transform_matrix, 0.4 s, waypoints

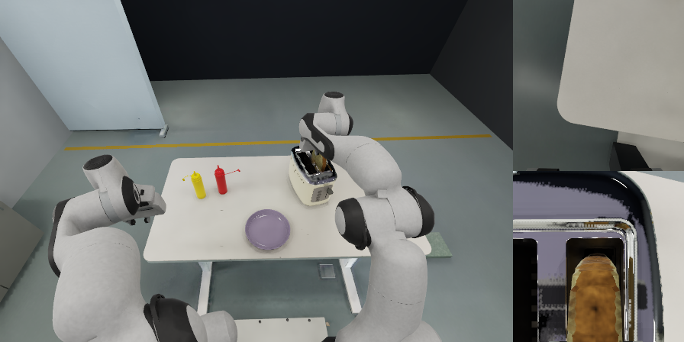R 709 -208 222, 0 0 -100, 25 -97 0, 16. L 346 473 251, -1 0 -100, 19 -98 0, 35. Camera -83 61 961, 68 2 -74, 0 -100 -2
right matrix: 0.967 0.253 0.004 0.709 0.253 -0.967 -0.002 -0.208 0.003 0.003 -1.000 0.222; gripper: 0.016
left matrix: 0.983 0.186 -0.009 0.346 0.186 -0.983 -0.003 0.473 -0.009 0.002 -1.000 0.251; gripper: 0.035

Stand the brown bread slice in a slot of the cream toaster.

right matrix: 0.966 0.258 0.001 0.700 0.258 -0.966 -0.003 -0.208 0.000 0.003 -1.000 0.216; gripper: 0.017
left matrix: 0.985 0.175 -0.003 0.346 0.175 -0.985 -0.013 0.474 -0.005 0.012 -1.000 0.252; gripper: 0.036
